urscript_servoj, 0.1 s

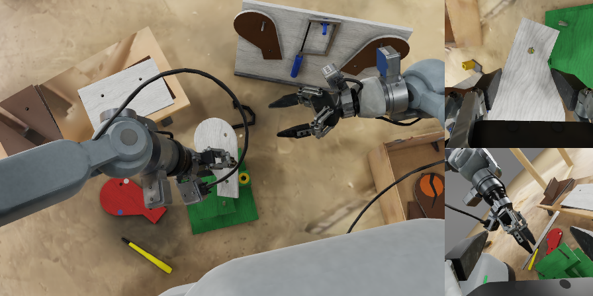R joints -40 29 -29 85 72 -7 -65, 341 -102 345, 1 99 -13, 75 -10 -65, 101. L joints -4 -40 77 -112 37 -20 32, 286 6 242, -7 -54 -84, 1 84 -55, 63. Camera 112 45 1191, 22 -5 -97, -21 -98 0
servoj([-0.6982, 0.5120, -0.5117, 1.4917, 1.2614, -0.1303, -1.1398]) # right
rq_move(1) # right
servoj([-0.0697, -0.7013, 1.3453, -1.9579, 0.6434, -0.3465, 0.5595]) # left
rq_move(96) # left

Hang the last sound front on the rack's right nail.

rq_move(0) # right
servoj([-0.0026, -0.6053, 1.3092, -1.9328, 0.9755, -0.4684, 0.2074]) # left
rq_move(196) # left
